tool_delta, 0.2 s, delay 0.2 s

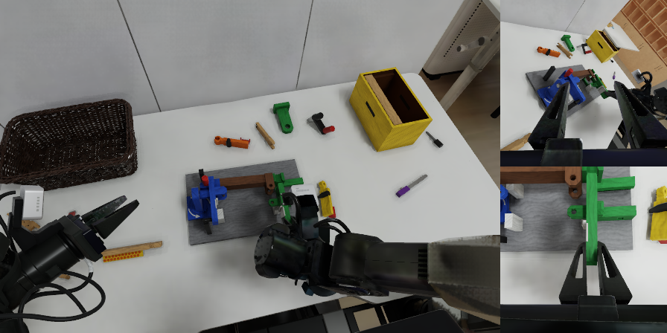R 78 591 220, -16 70 69, 99 8 15, 12. L -197 446 194, 65 18 74, 66 -62 -43, 50. Camera 671, 0 86 51, 100 0 0

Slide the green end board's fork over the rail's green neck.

R505500508501501500488 L500500500500500500501
